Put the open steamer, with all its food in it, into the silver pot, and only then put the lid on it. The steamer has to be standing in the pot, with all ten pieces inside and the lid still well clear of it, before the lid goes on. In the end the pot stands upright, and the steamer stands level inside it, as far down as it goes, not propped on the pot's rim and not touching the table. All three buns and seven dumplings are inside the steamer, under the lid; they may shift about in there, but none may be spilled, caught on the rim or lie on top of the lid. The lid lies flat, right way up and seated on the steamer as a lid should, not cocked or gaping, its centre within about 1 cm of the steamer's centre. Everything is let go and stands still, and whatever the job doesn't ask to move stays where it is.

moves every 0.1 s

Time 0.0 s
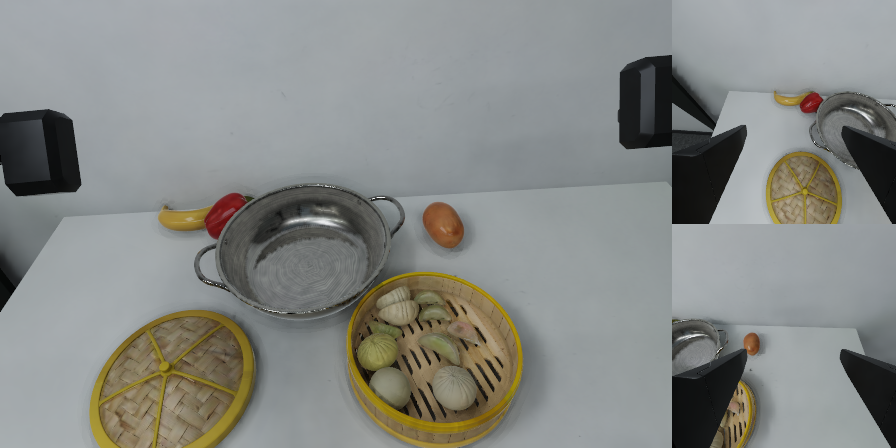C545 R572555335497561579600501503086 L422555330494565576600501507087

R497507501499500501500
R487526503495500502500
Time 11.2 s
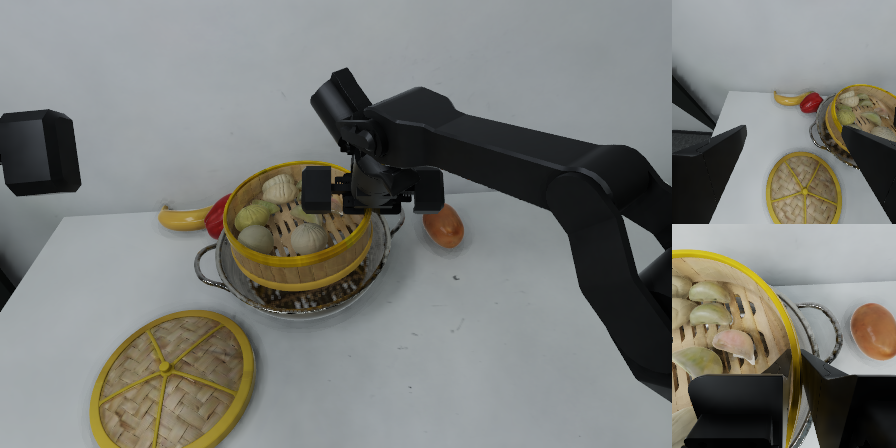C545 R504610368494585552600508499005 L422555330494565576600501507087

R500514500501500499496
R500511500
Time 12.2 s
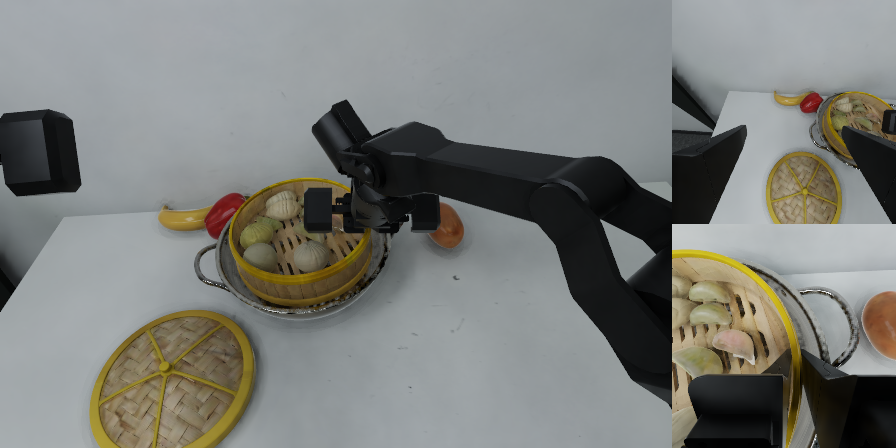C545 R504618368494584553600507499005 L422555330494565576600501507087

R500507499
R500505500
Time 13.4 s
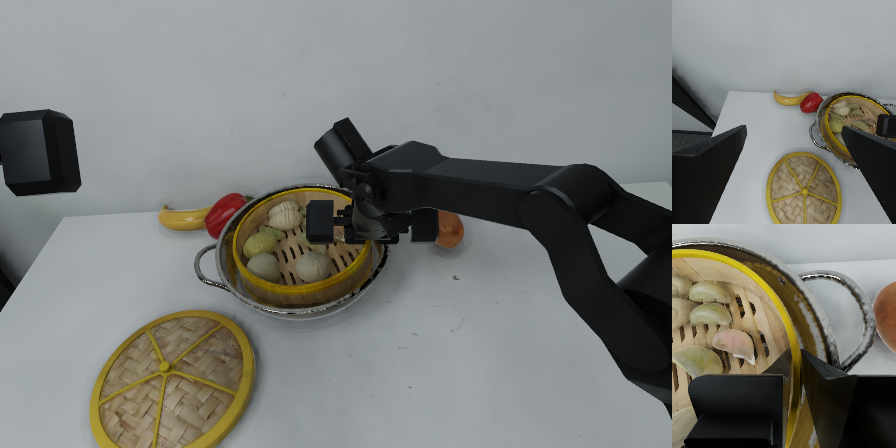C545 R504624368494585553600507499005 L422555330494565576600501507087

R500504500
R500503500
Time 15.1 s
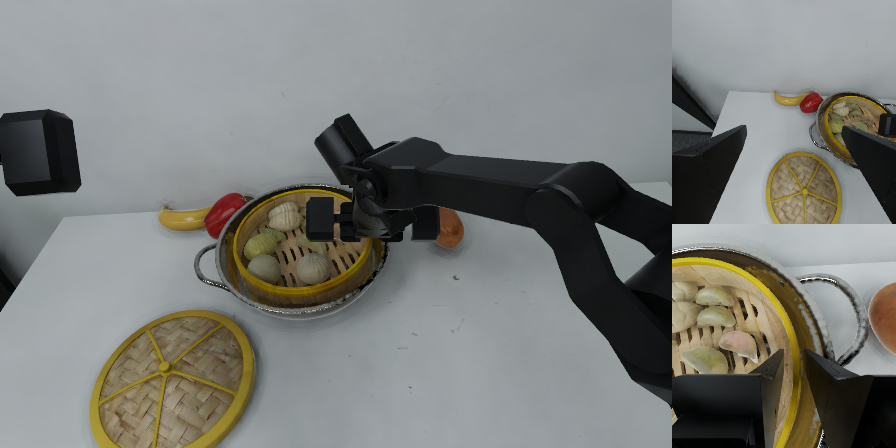C545 R504622368494584553600508499018 L422555330494565576600501507087

R500485496
R500484496
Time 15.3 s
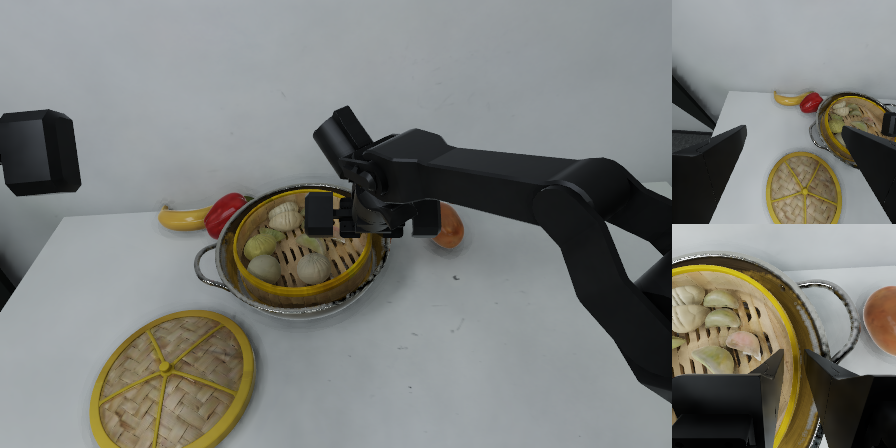C545 R504619367494584553600508499018 L422555330494565576600501507087

R501485496500500500522
R501485496500500500522
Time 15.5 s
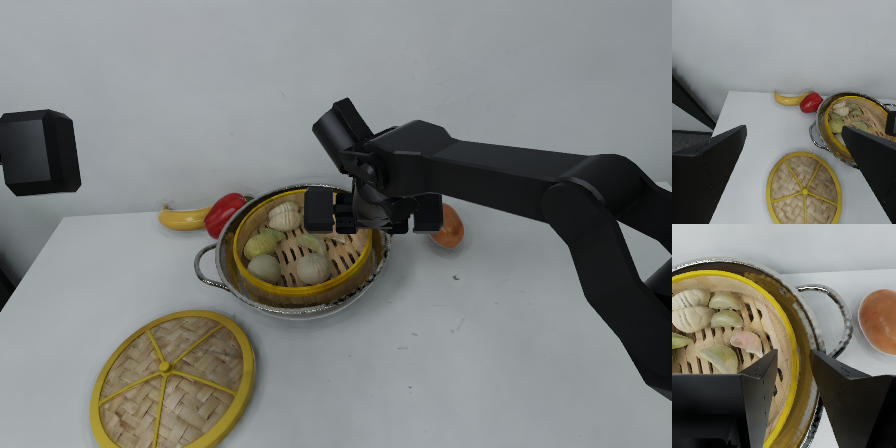C545 R504616366494584553600508499036 L422555330494565576600501507087

R500485495501500501511
R500485495
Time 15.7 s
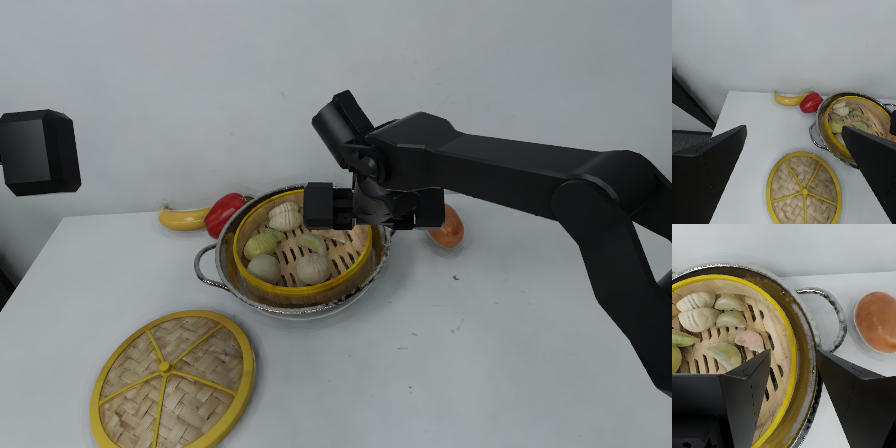C545 R504613365493584554600508499041 L422555330494565576600501507087

R500492497
R500496500
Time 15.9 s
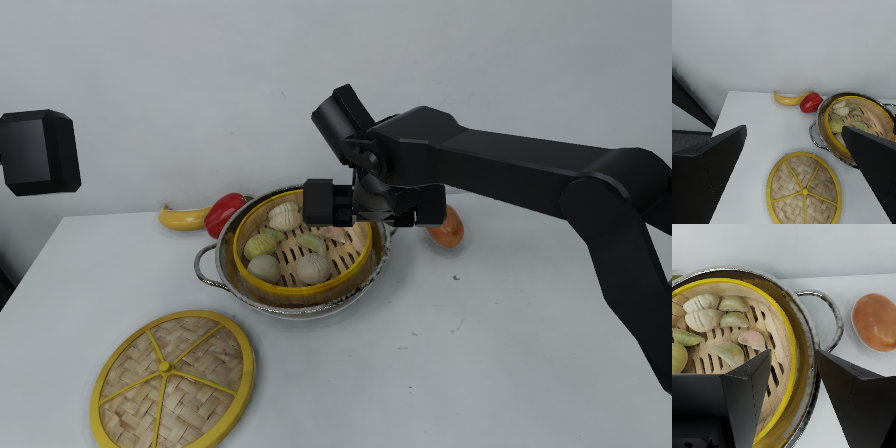C545 R504611365493584554600509499041 L422555330494565576600501507087

hold
hold
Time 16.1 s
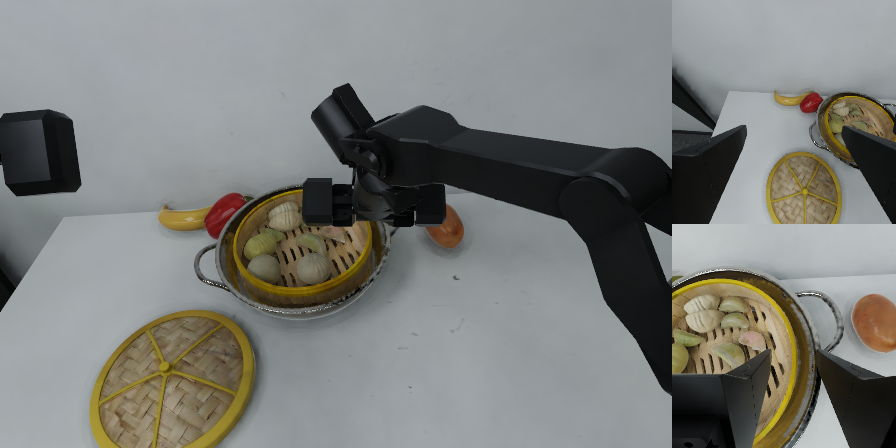C545 R504611365493584554600509499041 L422555330494565576600501507087

R503497499500499500500
R510490496500496500500
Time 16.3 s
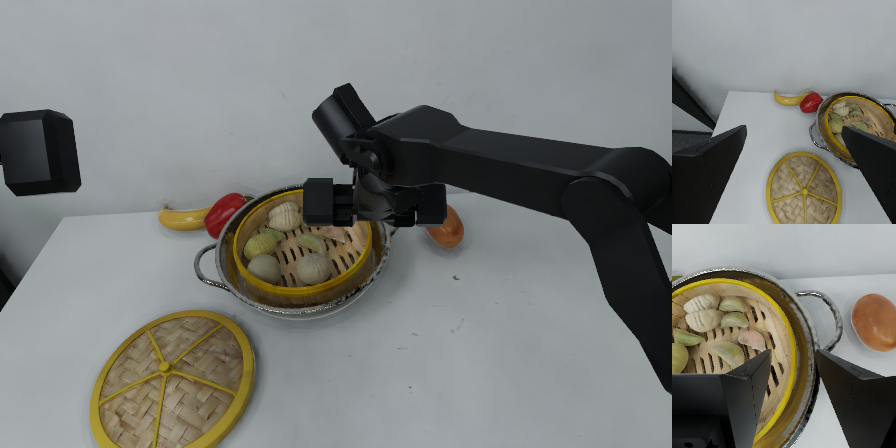C545 R505611364493584554600509500041 L422555330494565576600501507087

R520481492500491500500
R530473488501487499500
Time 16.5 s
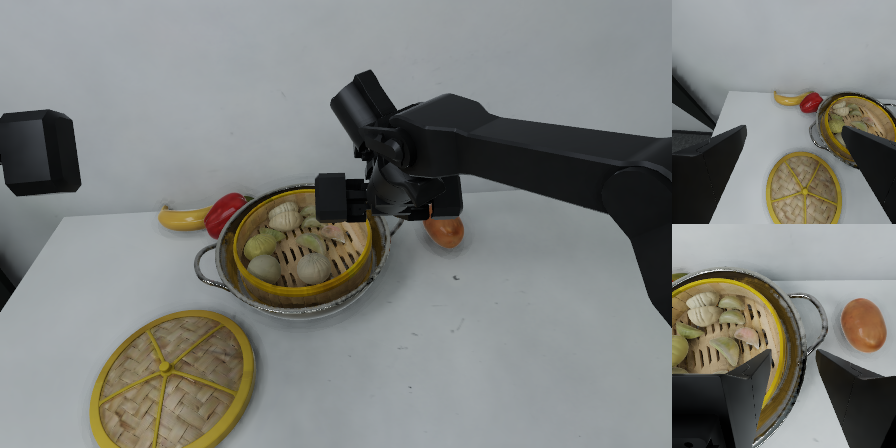C545 R508608363491584553600509504041 L422555330494565576600501507087

R536469482502483499500
R539468475503481500500
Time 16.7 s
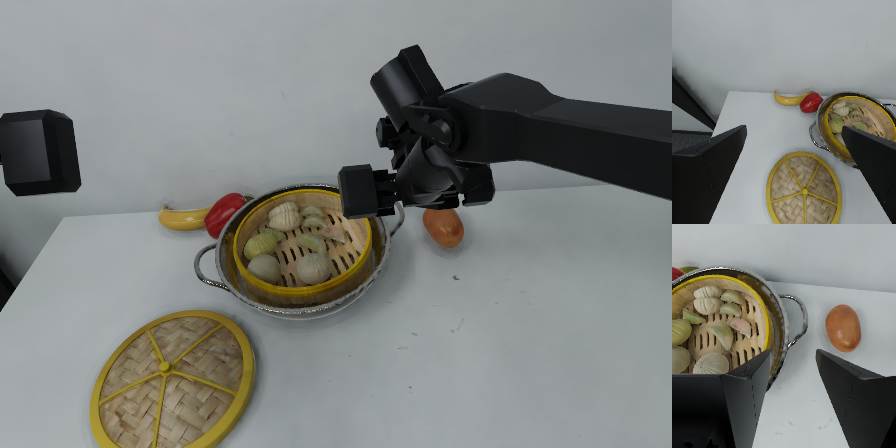C545 R516601360485584553599508515041 L422555330494565576600501507087

R541469469505480500500
R539473465507479499500
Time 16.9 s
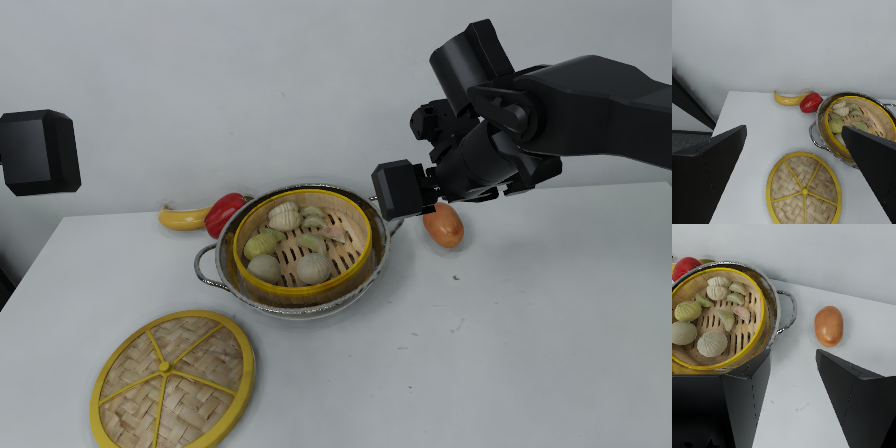C545 R526593352475581553594508532041 L422555330494565576600501507087

R535478464508480499500
R529483465509482499500
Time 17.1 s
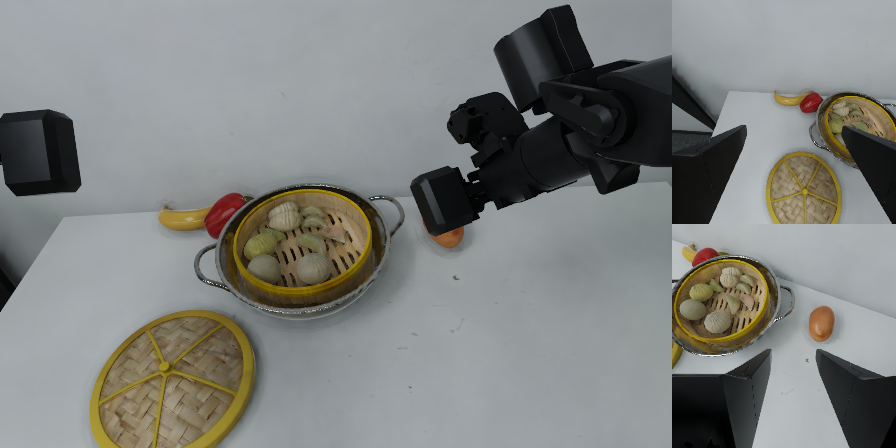C545 R532589345468578553589506545041 L422555330494565576600501507087

R523488468509485499500
R516491475507489499500
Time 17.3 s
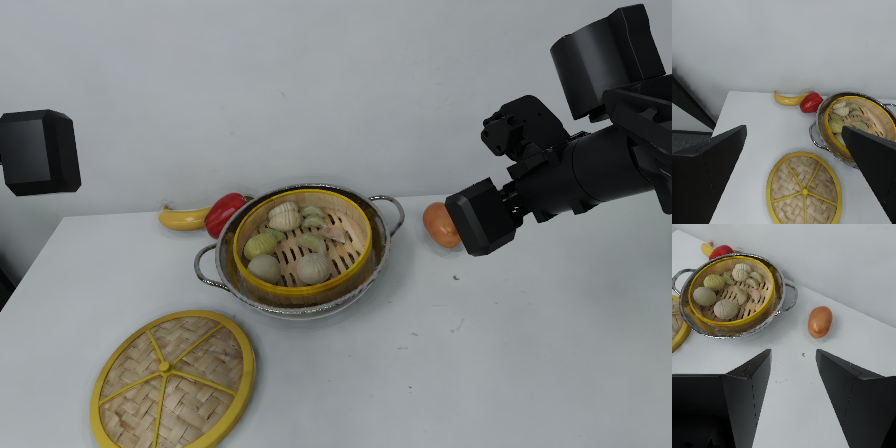C545 R537586339462575555584503554041 L422555330494565576600501507087

R509495485505493499500
R504498494502497499500
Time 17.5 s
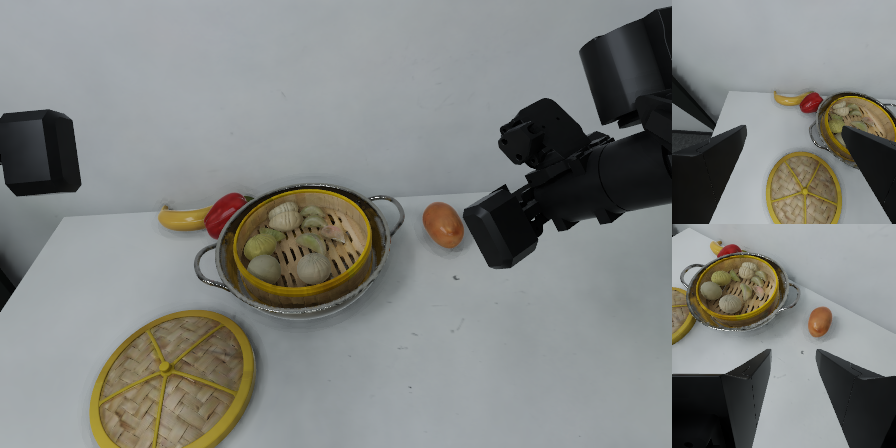C545 R538585337461574555582501557041 L422555330494565576600501507087

hold
hold
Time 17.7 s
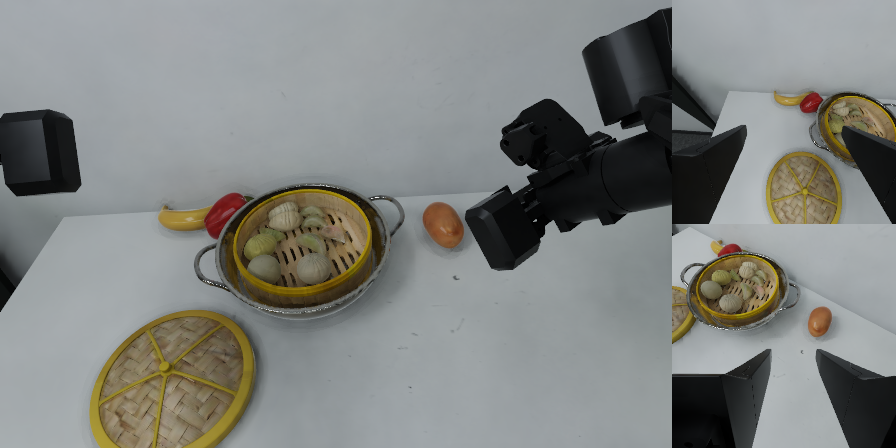C545 R538585337461574555582501557041 L422555330494565576600501507087

hold
hold
L501505500
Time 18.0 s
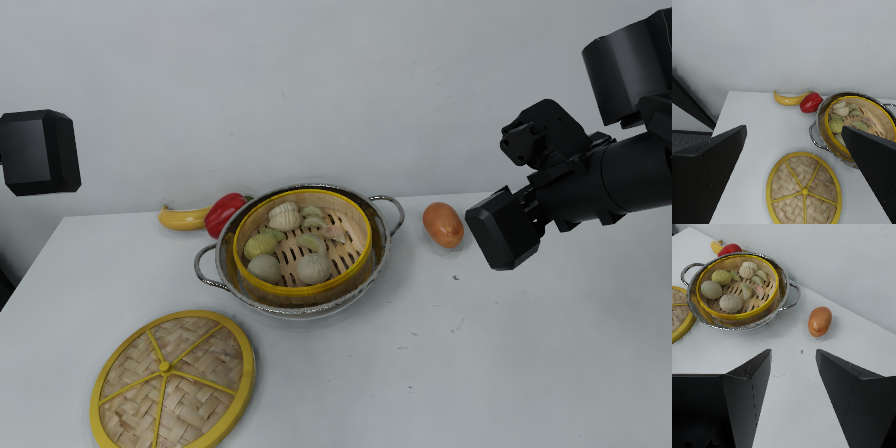C545 R538585337461574555582501557041 L422556330494565576600501507087

L504519501497501500500
L508537502493503499500
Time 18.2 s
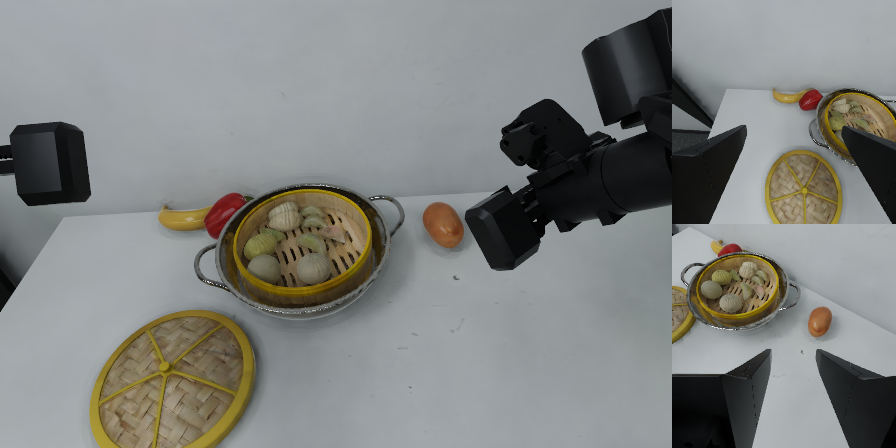C545 R538585337461574555582501558041 L423558330495565575600501506087

L512554500490504499500
L515568496488505499500
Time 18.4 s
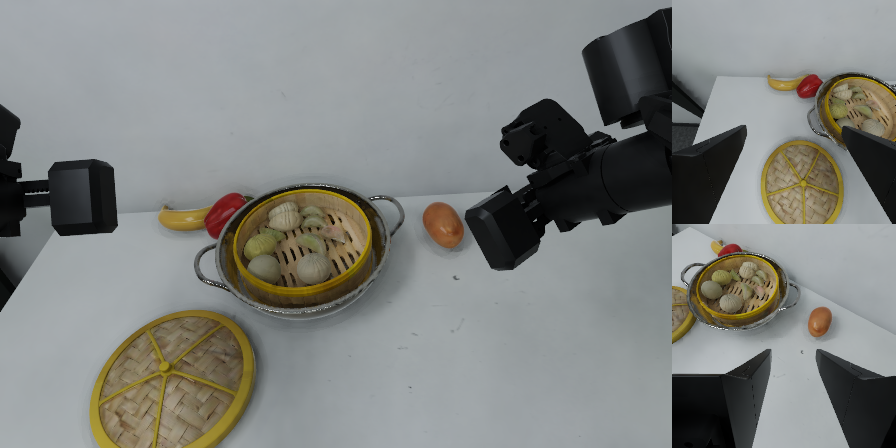C545 R538585337461574555582501558041 L425568330497571571600501504087

L517576489487506500500
L516579483487505500500
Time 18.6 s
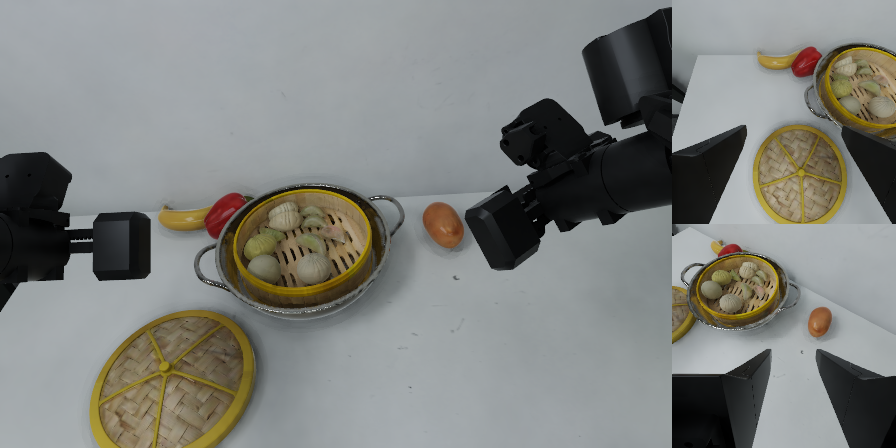C545 R538585337461574555582501558041 L429587327500578562600501499087

L515577476487505500500
L513569472488505500500
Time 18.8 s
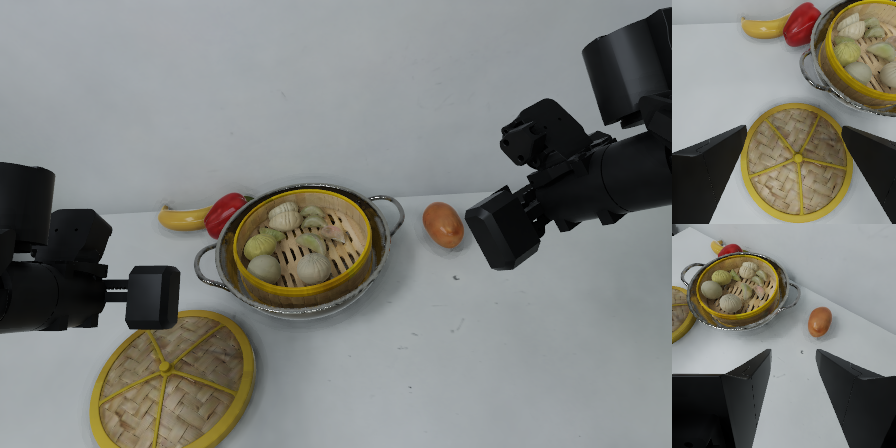C545 R538585337461574555582501558041 L432602322502583555600501495087

L511558472490504500500
L507543476492503500500
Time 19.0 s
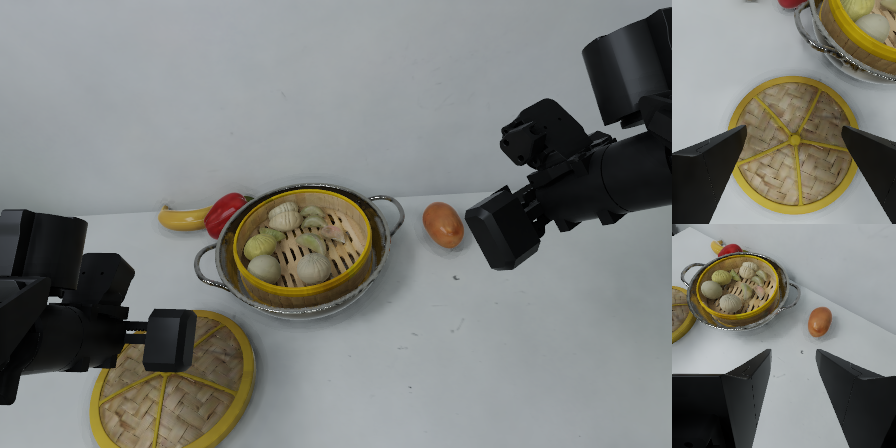C545 R538585337461574555582501558041 L434613316504587549600500492087

L504526485495502500500
L502510494
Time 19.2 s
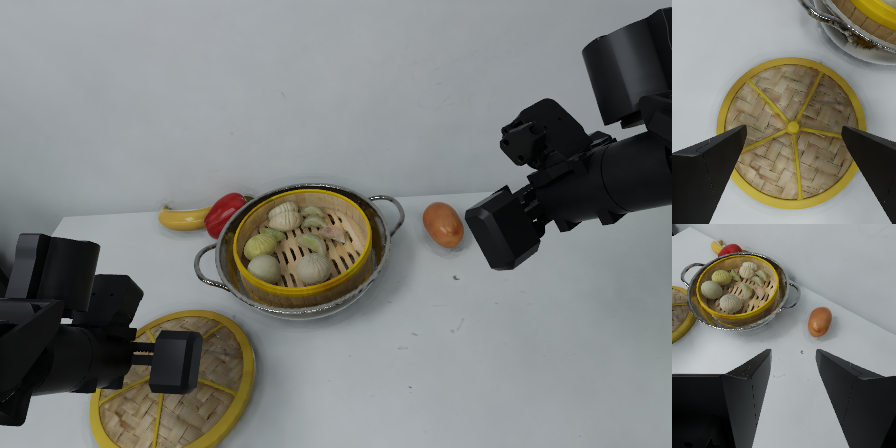C545 R538585337461574555582501558041 L434617313504588547600500491087

hold
hold
